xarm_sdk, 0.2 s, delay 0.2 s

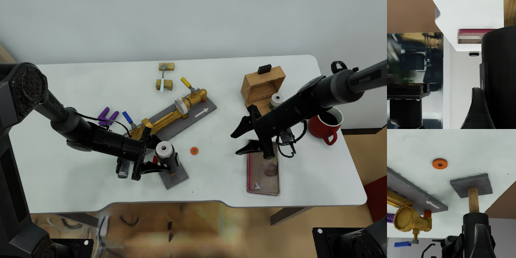R 261 -108 151, -9 66 -74, -99 -15 0, 45. L 236 87 119, -13 -87 -47, 99 -14 -1, 50. Camera -10 0 728, 48 2 -87, -3 -100 -3
right.set_servo_cartesian([260.5, -108.4, 151.0, -179.8, 42.1, -81.5])
right.set_gripper_position(380)
left.set_servo_cartesian([235.5, 86.6, 118.8, -178.4, 62.1, 83.5])
left.set_gripper_position(426)

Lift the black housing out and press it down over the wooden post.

right.set_servo_cartesian([260.3, -108.2, 150.9, -179.8, 42.2, -81.5])
right.set_gripper_position(385)
left.set_servo_cartesian([236.1, 86.4, 98.4, -178.3, 61.1, 83.1])
left.set_gripper_position(81)
